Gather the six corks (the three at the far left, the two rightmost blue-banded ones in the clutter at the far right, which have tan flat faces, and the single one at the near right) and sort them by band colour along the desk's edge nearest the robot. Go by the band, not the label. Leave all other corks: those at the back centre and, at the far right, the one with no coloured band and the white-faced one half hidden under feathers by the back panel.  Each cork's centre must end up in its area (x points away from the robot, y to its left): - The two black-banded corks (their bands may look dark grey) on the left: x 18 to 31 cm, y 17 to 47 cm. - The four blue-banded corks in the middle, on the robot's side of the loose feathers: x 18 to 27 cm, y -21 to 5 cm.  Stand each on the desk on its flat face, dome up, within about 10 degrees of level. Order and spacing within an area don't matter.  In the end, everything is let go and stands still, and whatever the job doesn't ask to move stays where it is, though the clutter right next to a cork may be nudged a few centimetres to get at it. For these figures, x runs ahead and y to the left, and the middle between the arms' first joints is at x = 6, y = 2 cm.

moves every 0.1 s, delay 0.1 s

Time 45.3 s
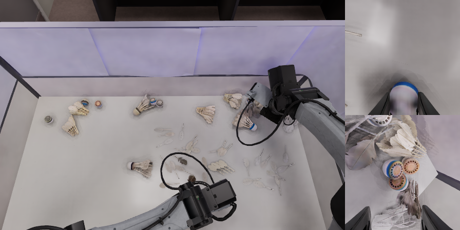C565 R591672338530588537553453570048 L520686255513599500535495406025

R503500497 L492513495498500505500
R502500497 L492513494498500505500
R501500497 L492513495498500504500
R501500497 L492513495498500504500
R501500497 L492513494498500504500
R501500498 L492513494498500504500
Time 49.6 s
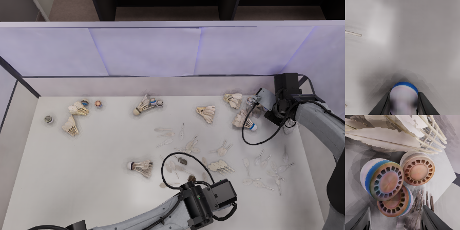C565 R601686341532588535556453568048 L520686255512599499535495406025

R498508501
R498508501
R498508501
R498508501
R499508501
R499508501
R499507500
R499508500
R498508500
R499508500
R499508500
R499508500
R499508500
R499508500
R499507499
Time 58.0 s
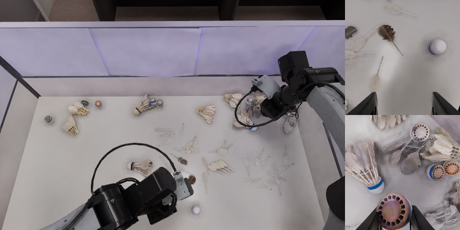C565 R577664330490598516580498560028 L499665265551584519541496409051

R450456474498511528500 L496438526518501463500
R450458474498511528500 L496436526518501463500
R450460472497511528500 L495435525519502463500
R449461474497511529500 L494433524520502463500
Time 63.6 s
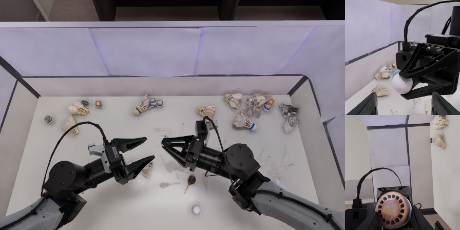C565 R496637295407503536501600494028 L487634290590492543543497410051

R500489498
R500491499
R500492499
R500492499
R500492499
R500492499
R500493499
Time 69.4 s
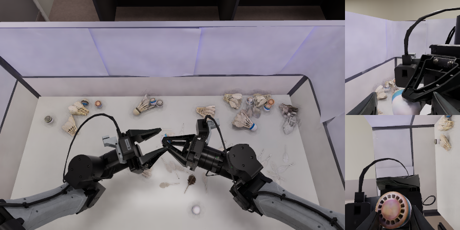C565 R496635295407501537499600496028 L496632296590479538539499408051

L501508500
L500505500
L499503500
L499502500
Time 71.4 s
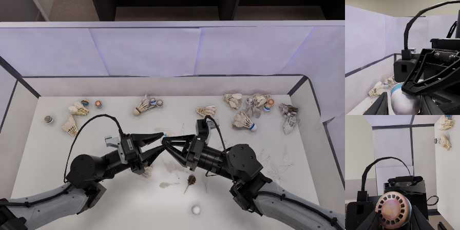C565 R496635295407501536499600495028 L497634295591481538538498408027

L499501500500500500490
L499501500500500500490
L499501500500500500495
L499501500500500500495
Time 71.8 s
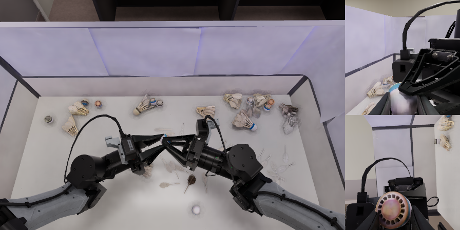C565 R496635295407501536499600496028 L497634295591481538538498408025

R500500500500500500516 L499501500500500500495
R500500500500500500517 L500501500500500500505
R500500500500500500511
L500498499
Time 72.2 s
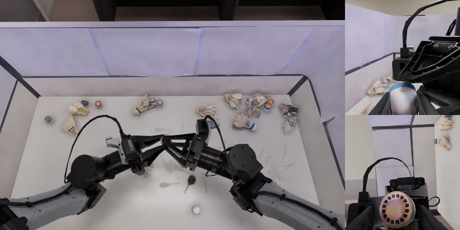C565 R496635295407501536499600496044 L497635295591482538538497408025

L499496499
L499496500
R504500498 L497496499
R509500496 L495496497
R522502496500500497500 L493498493500501503500
R536506497500501495500 L491501490499501506500
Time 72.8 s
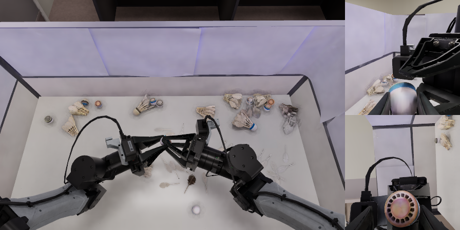C565 R497635294406501535499600495044 L497636294591482538538497408025

R545508503501502491505 L492505489497500511500
R548512510501502488505 L496506489496500514500
R542523510499501485500 L499506489496501515500
R540534509496500482500 L501509489495501516500
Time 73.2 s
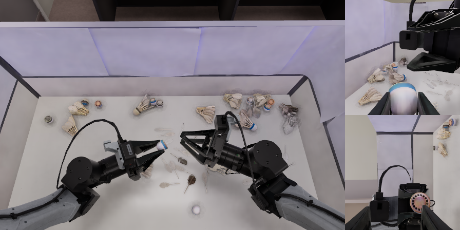C565 R511630298408504539504600501048 L494638292592494540539497408025

R540537509495500480500 L502514488494501518500
R542535510495500479500 L504516486494501518500
R529526506496499485500 L503510490496501513500
R528522506497499485500 L502506492497501513500
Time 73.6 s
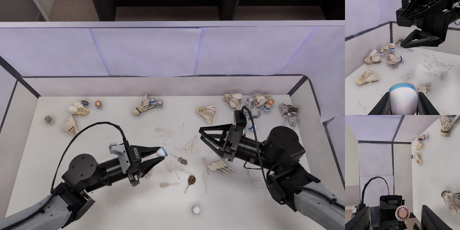C565 R524637304411519542521598499048 L495645288592512538538496408025

R531523507497499484500 L502503493497500514500
R539523510497500482500 L504499490498500515500
R531518507498500486500 L503493491500501510500
R530521505497499486500 L502497491499501511500
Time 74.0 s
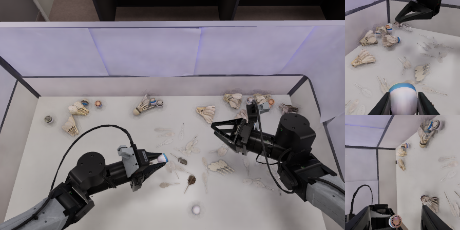C565 R534640309416531544534594499048 L496648285589527536539496408025

R533523505497499484500 L501502491497500513500
R539523509497500482500 L503501489497500514500
R544526512497501481500 L503499487497501515500
R543533510495501480500 L502500487497501516500
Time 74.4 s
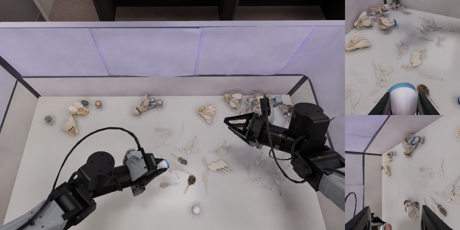C565 R544640313421540547546589503048 L496653282584542534539496408025

R541538508493501480500 L501501488497500516500
R543539509493502479500 L500503486496500517500
R545537509493502478500 L500504485495500518500
R542534508494502479500 L500504487496500517500
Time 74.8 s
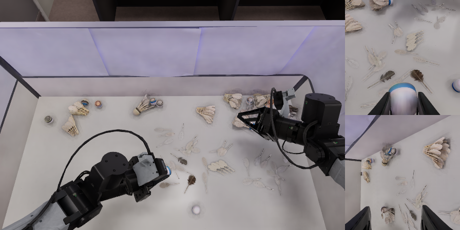C565 R556646318431553549562579501048 L497656278576557530539497408025

R543534508494502479500 L499507486495500518500
R544535508494503478500 L498514485494500520500
R540534507493503480500 L498515485494500519500
R542534507493503479500 L498514484493500519500
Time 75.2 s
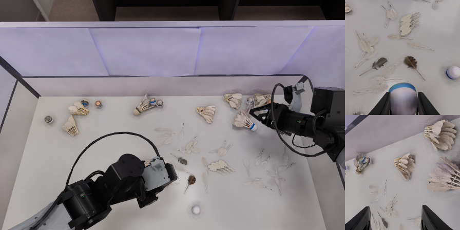C565 R567650324444564552575566500048 L499660274565571526538499408025

R544533508493503478500 L497513483493500520500
R539530506494503481500 L498510485494499517500
R542531506494503479500 L497511483493499519500
R544531506494504478500 L496513481492498521500
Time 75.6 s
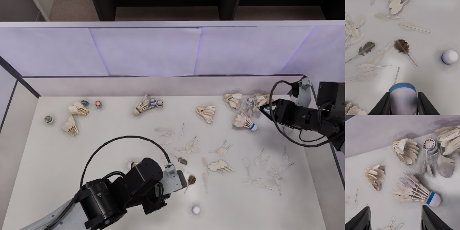C565 R577655328458573554586551499048 L500665269552583520536500407025

R537528505494503481500 L497509484493498517500
R540531506494504480500 L496511481493498519500
R541534506494504478500 L493512479492498521500
R535531504494504482500 L495508484493498517500
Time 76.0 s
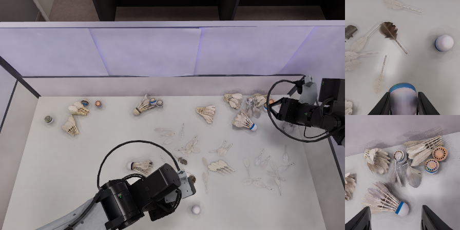C565 R587659332474579555594534497048 L501669264536592514536500407025

R532534506494504484500 L494510480492498519500
R529534509495504486500 L492512477491497522500
R523533510496503489500 L496514474491497525500
R518531508496503492500 L495517470490498527500
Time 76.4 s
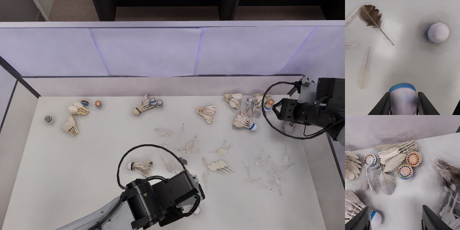C565 R593666335485583555598521494048 L504674259520598507536499407025

R513523503497502495500 L492520475491497525500
R510516501497502497500 L491520482493497521500
R508514499497502498500 L489512489495497515500
R508515497496502498500 L491509494497497510500
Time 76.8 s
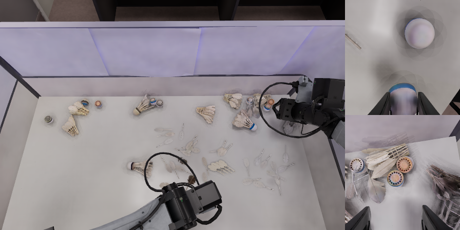C565 R595668337488582556598518494048 L506683253500600499536499407025

R507515496496502499500 L495506497499498506500
R507516496495502499500 L500506499499498504500
R506516495495502499500 L501506499499499503500
R506516495495502499500 L502504499
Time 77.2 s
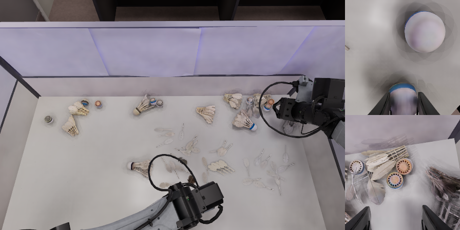C565 R595668338489582556598518494048 L506685253498600498537499407025

R507516495495502499500 L502506499
R506516495495502499500 L503508499
R506516495495502499500 L504510500
R506516495495502499500 L505512500
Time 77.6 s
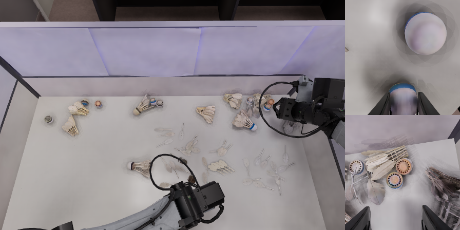C565 R595668338489582556598518494048 L506685253497600498537499407025

R506516495495502499500 L506513500
R506516495495501499500 L505513500
R505515495495501499500 L505513500
R504512495496501500500 L505513500
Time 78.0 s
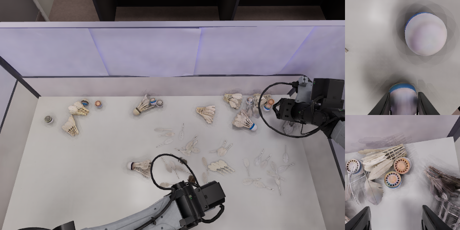C565 R596670337490583555598517493048 L506686253496600497537499407025

R503508496497501500500 L505513500
R503507496497501500500 L505513500
R503507496497501500500 L505513500
R503507496497501500500 L505513500
R503507496497501500500 L505513500
R503507496497501500500 L505513500
R503507496 L505513500
R502506496 L505513500
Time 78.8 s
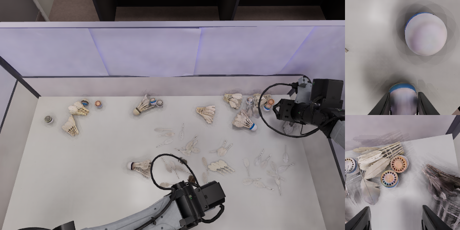C565 R596671337490584554598516492048 L506686253496600497537499407025

R500504497 L505513500
R500502498 L505513500
R499502498 L505513500
R499502498 L505513500
R499502498 L505513500
R499502498 L505513500
R499502498 L505513500
R499502498 L505513500
R499502498 L505513500
R499502498 L505513500
R499502498 L505513500
R500501499 L505513500
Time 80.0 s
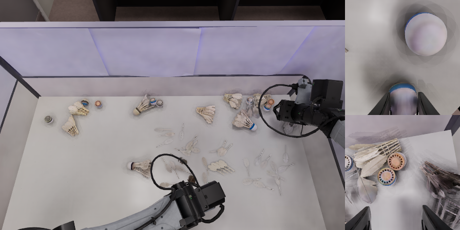C565 R597672337491584553598516492050 L506686253496600497537499407025

R500501499 L505513500
L505513500
L505513500
L505513500
R499501499500501501509 L505513500
R498500499501503503509 L505513500
R496499499502507506505 L505513500
R493498499503511509500 L505513500
R491498499505515511500 L505513500
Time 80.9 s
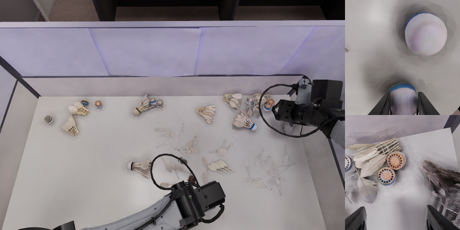C565 R597673336490584553597519487057 L506686253496600497537499407025

R490495501507518513500 L505513500
R491489503507514510500 L505513500
R490484507509513510500 L505513500
R491482509510514509500 L505513500
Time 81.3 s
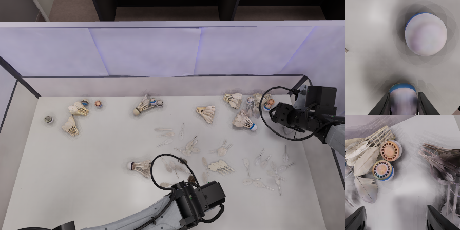C565 R595676335490584554592529473057 L506686253496600497537499407025

R492484507509511507500 L505513500
R493485505508509506500 L505513500
R495485505508507505500 L505513500
R496485504507505503500 L505513500
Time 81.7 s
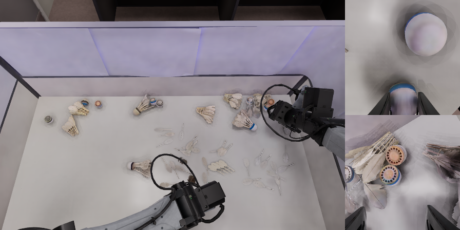C565 R593676336490581557587536465057 L506686253496600497537499407025

R496485504506503502500 L505513500
R496484504506502501500 L505513500
R496485503505501500500 L505513500
R497485503505501500500 L505513500
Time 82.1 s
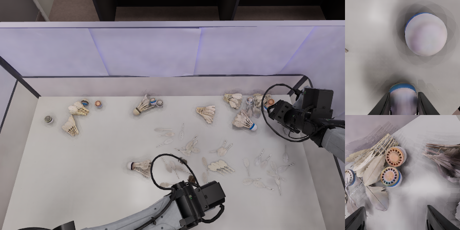C565 R593676337490581558585537463057 L506686253496600497537499407025

R497485502505500500500 L505513500
R497485502505500500500 L505513500
R497485502505500500500 L505513500
R497485502505500500500 L505513500
R497485502505500500500 L505513500
R497485502505500500500 L505513500
R497487502505500500500 L505513500
